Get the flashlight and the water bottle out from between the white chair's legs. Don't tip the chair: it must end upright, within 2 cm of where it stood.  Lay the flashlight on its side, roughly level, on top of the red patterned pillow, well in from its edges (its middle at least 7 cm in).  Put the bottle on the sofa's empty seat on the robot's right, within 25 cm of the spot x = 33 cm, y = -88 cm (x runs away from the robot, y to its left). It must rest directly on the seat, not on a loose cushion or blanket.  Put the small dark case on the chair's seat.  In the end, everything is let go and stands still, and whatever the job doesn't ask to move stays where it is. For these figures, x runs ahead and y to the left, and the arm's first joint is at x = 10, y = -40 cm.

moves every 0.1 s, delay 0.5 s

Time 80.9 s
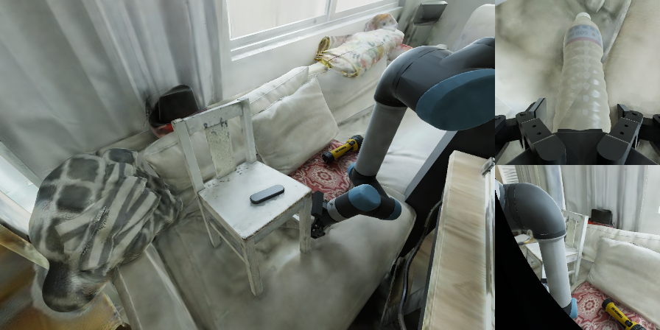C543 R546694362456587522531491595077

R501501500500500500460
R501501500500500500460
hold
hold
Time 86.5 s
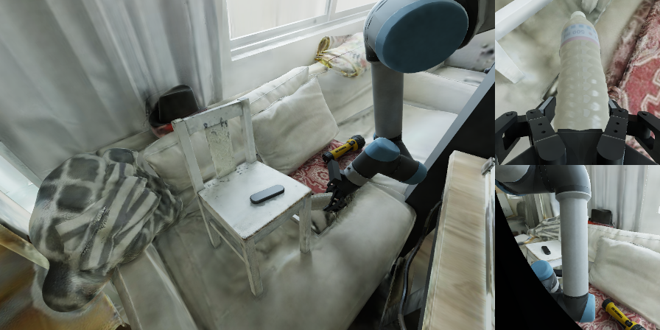C543 R562670369461592503518505598056

R537439560486493501490
R536444570488493502490
R536448578490494503490
R536451582491494503490
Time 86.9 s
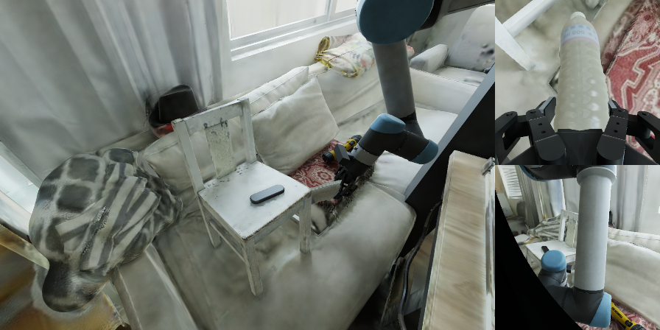C543 R570658374464592488513518597056

R540456584493495503490
R543461584494496503490
R548469584495497503490
R552475584496497503490
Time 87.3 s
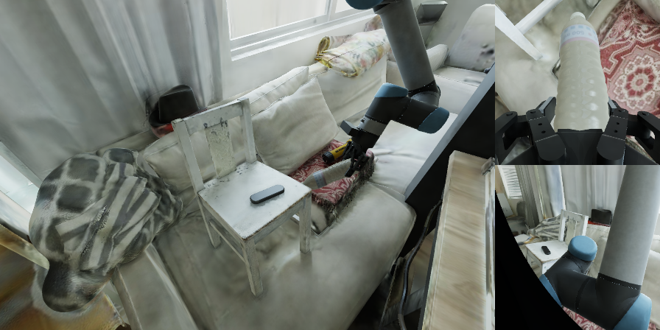C543 R580644387466591475508529595056

R556484583497498503490
R560491583
R563495583
R564497584
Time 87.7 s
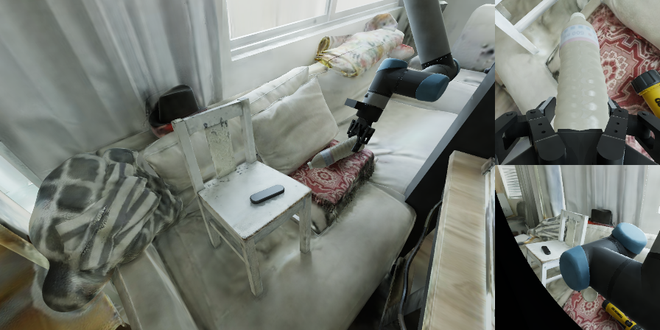C543 R590633407466588467503536593056

R565498584
R565499584
R567505581501501502490
R569510578501503503490
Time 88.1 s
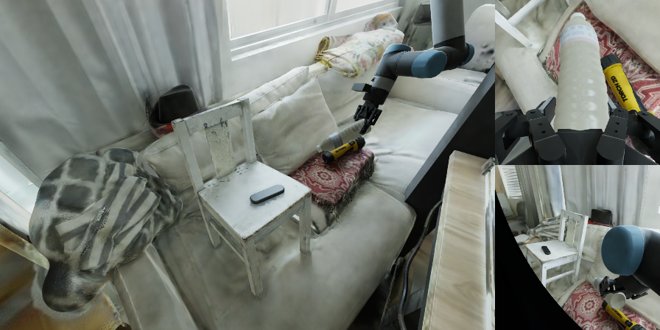C543 R603629427465587464500538592056

R572520571502505504490
R573528566502506505490
R575538559503508506490
R576547552503509507490
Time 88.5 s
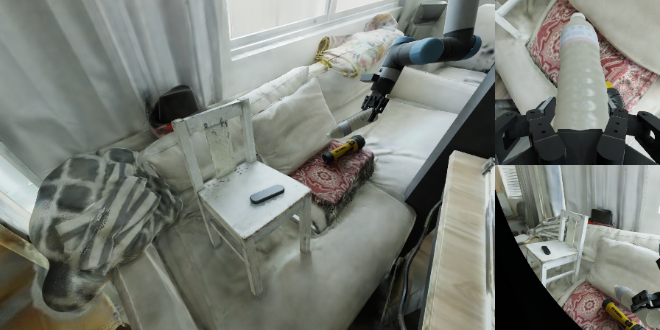C543 R616629444465586463500539592056

R577552547503510508490
R577555545503511508490
R577555544502511509490
R577555544502511509490
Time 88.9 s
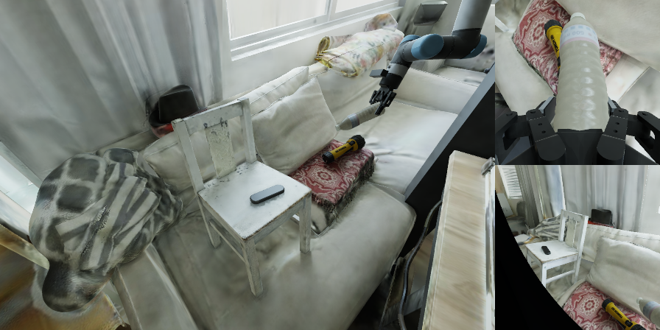C543 R635634463461585465502538592056

R577555544503511509490
R577555544503511509490
R570555539503511508490
R563555535503511508490
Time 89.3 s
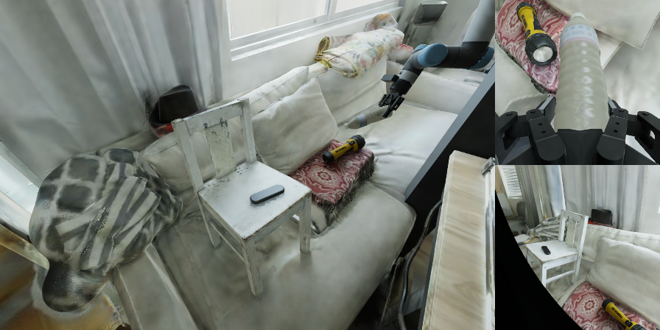C543 R653646475454584471507536593056

R554556529504510507490
R548556525504510507490
R542557521504509507490
R539557519504509507490
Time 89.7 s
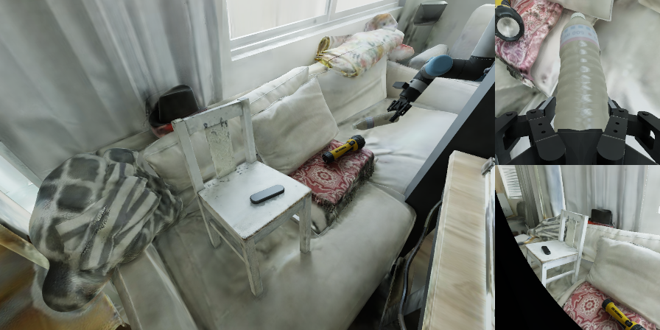C543 R672659485446581476513536593056

R532550515504508506490
R526543512503506505490
R518535509502504503490
R512529507502503502490
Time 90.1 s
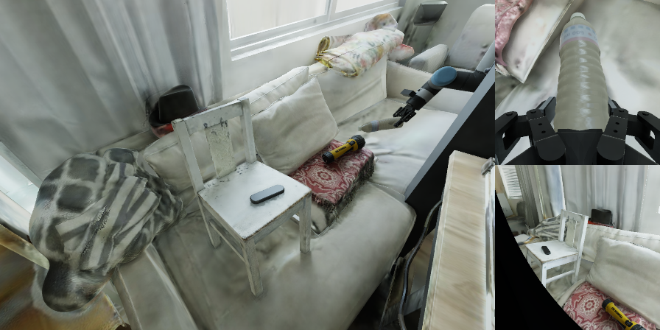C543 R686673493440578483518534592056

R508524506
R506522505
R504515504
R503510503
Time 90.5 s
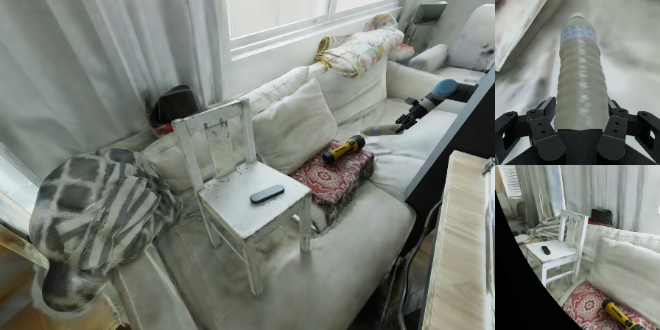C543 R694686496435575489522533592056

R501505502
R501502502
R500501502
R500500502
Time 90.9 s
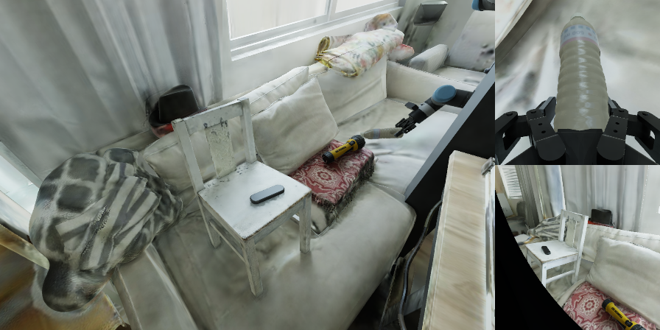C543 R696692497434575491524532592056

R500500502
hold
hold
hold
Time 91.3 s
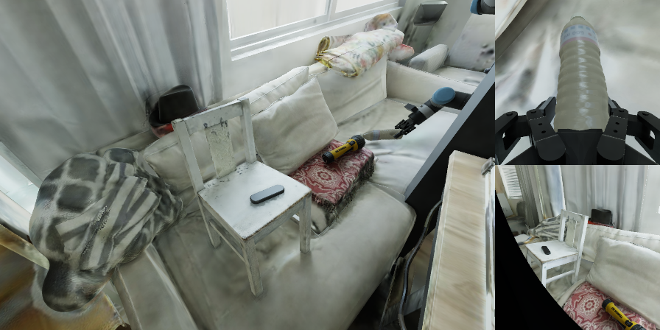C543 R696694497434575491524532592056

hold
hold
R500500500499500500529
R500500500499500500529
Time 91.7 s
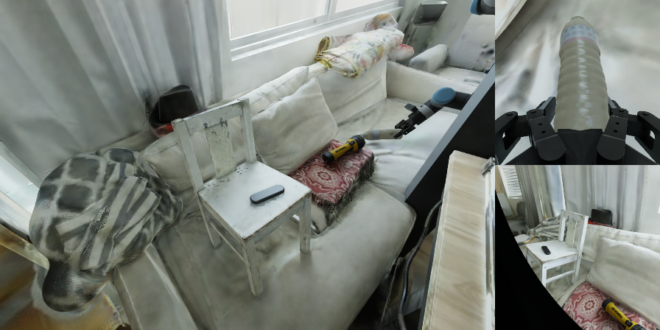C543 R696694498434575492524532592056

R500500500499500500529
R500500499500499500529
R500500499500499500523
R500500499500499499509
hold
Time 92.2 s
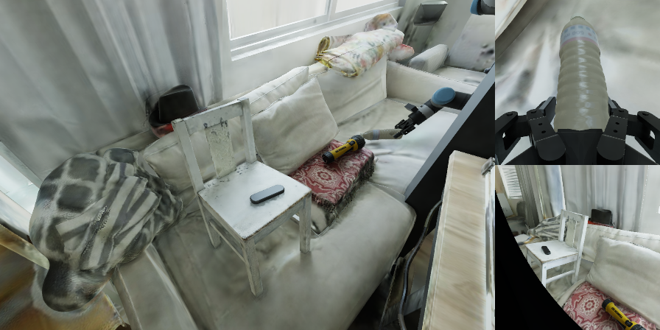C543 R696694498434574492524532592056

hold
hold
hold
R502499501
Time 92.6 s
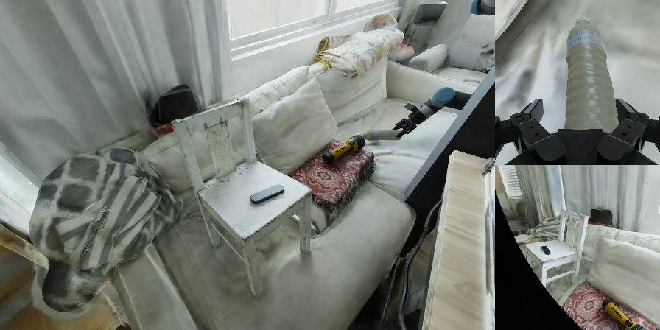C543 R696694498433574491524532592085

R502499502
R502499502
R508492503
R514485503
